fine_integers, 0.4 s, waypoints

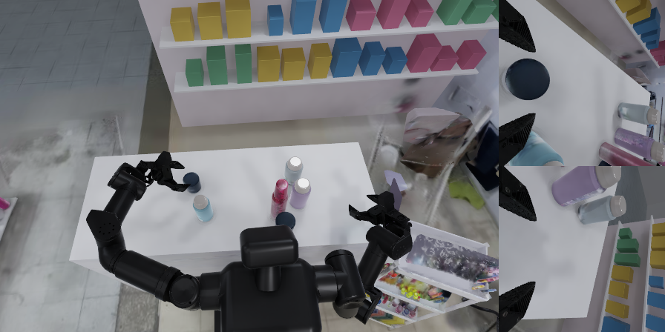R 382 -440 113, 75 33 -57, 40 -92 0, 95. L 548 302 114, 23 -69 -69, -95 -32 -1, 95. Camera -125 40 1302, 52 -1 -86, -6 -100 -2
38155,-43951,11300,-25732,-5360,-13448,9460,54844,30201,11383,20539,-14795,8860,9460

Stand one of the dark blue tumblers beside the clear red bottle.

38155,-43951,11300,-25732,-5360,-13448,9460,54820,32474,9055,20570,-14966,8619,9460
